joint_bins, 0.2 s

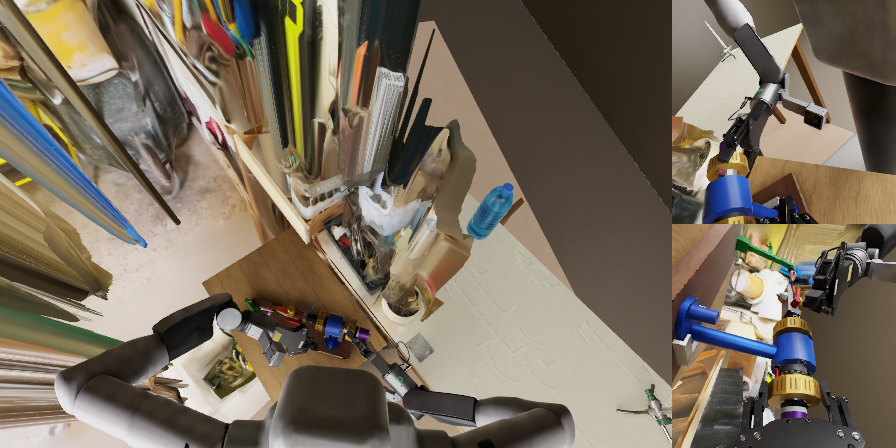R joints 24 56 -100 -105 -61 41 -47, 283 -31 95, 66 73 19, -38 10 92, 59. L joints -66 72 102 -113 -16 -28 -38, 243 72 91, -15 -82 -56, -78 44 -44, 0. Camera 37 12 1202, 47 2 -88, 5 -100 1

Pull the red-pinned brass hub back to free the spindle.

128 129 128 128 128 128 127 62 128 128 128 128 128 128 128 0
